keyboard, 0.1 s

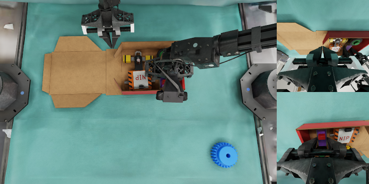R 108 651 202, -2 100 0, -100 -2 2, 36. L -75 582 293, 2 95 -31, 100 0 6, 0. Camera 680, 2 98 21, 100 -2 0

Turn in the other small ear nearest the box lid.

R> x12
